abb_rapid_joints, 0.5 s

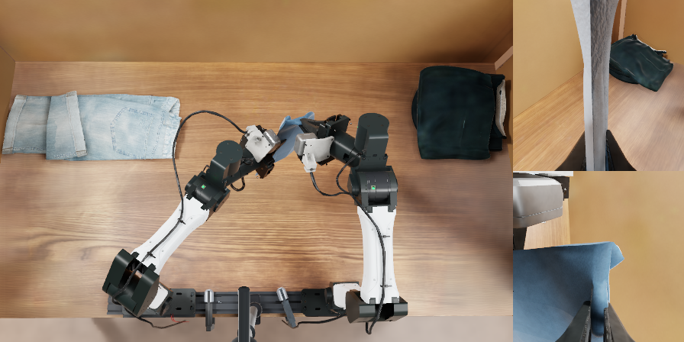R joints 2 83 100 -47 -40 -80, 378 -123 432, 63 67 -39, 61 -11 79, 9. L joints -35 91 69 6 19 5, 377 -79 318, 56 -79 -24, -82 -58 1, 9. Camera -1 -3 1388, 27 -1 -96, 0 -100 1
T_ROB_R: MoveAbsJ [2.3,83.4,99.7,-47.2,-40.0,-79.9], vmax, fine, tool0;
T_ROB_R: g_MoveTo 8.9;
T_ROB_L: MoveAbsJ [-35.2,90.5,68.8,6.4,19.0,5.1], vmax, fine, tool0;
T_ROB_L: g_MoveTo 9.1;

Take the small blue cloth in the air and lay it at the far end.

T_ROB_R: MoveAbsJ [2.3,83.5,99.6,-46.9,-40.4,-79.8], vmax, fine, tool0;
T_ROB_R: g_MoveTo 34.7;
T_ROB_L: MoveAbsJ [-35.2,90.5,68.8,6.4,19.1,5.1], vmax, fine, tool0;
T_ROB_L: g_MoveTo 0.0;
